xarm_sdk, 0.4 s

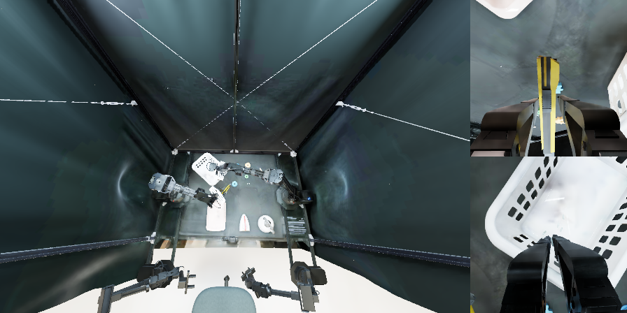R 153 145 144, 5 55 -84, 100 -10 0, 1. L 18 73 107, 41 -40 -82, 70 71 0, 20. Camera -241 1 1259, 45 -1 -89, 1 -100 2
right.set_servo_cartesian([153.0, 145.0, 144.4, -179.8, -33.3, 84.4])
right.set_gripper_position(14)
left.set_servo_cartesian([18.0, 73.2, 107.1, -179.9, 35.0, 135.5])
left.set_gripper_position(270)

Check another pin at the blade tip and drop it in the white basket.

right.set_servo_cartesian([182.6, 179.1, 119.1, -179.7, -34.8, 81.9])
right.set_gripper_position(216)
left.set_servo_cartesian([18.0, 73.2, 107.1, -179.8, 34.9, 135.6])
left.set_gripper_position(0)
